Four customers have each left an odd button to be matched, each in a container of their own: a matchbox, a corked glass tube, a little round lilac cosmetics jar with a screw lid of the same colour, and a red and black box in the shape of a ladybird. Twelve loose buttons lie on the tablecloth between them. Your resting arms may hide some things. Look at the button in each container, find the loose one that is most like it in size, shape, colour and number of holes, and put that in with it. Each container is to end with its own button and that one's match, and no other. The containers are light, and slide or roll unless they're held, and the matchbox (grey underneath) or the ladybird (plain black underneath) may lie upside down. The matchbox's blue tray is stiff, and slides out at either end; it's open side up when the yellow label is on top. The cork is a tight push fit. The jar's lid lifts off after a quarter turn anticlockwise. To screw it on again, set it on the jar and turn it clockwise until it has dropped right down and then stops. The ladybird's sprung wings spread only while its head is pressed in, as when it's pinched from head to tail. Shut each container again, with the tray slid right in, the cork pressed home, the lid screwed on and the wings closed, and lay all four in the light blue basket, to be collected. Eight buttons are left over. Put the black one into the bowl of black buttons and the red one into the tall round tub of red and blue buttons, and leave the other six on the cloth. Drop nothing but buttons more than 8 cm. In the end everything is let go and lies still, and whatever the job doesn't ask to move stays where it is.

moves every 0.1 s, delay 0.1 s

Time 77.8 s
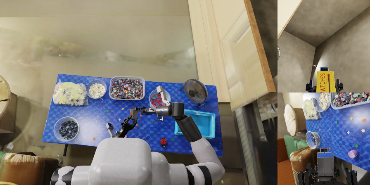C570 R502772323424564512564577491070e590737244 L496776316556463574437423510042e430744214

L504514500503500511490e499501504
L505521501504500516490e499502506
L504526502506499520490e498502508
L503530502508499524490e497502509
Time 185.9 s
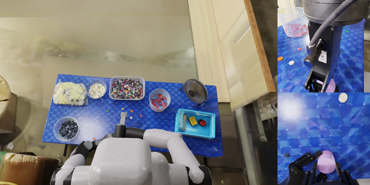C570 R477843296500600501598500478042e544739274 L476849295581549532536500407042e419745240

R501500499500551501490
R501501499499551500490
R500501498499550501490e493506484
R500501499500550501490e491506482
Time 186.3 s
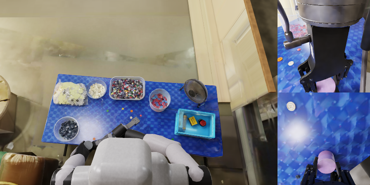C570 R477843295500600500548500412042e542744265 L476849295582549531536500407043e419745240

R501500501500536500490
R500500500499524500490
R500500500500512500490
R500500500500504500490
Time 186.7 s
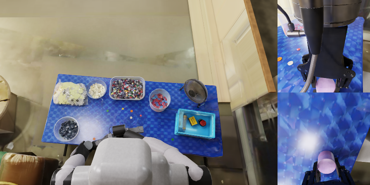C570 R477843295500600500512500401042e539745260 L476849295582549531536499407042e419745240

hold
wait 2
L500500501501500500517
L500500501500500500517
L500500501500500500515
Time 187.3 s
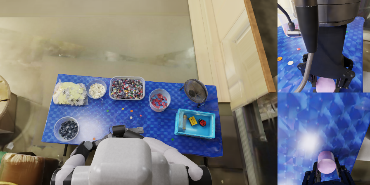C570 R477843296500600500511500401042e539745260 L476850294581549531536499407055e419745240

L502498501
L502498502
L501499502
hold
